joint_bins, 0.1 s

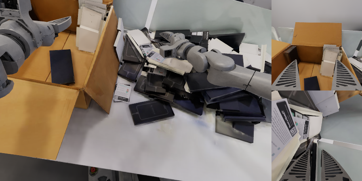R joints -4 -33 -95 -69 -8 -29 9, 835 -162 115, 85 10 -52, 50 19 85, 35. L joints 50 30 -7 -111 -33 67 -2, 735 325 299, 90 -12 -43, -13 -99 1, 119. Camera 256 188 686, 43 -24 -87, -17 -97 18

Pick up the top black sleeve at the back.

128 129 128 129 128 129 128 75 128 128 128 128 128 128 128 255
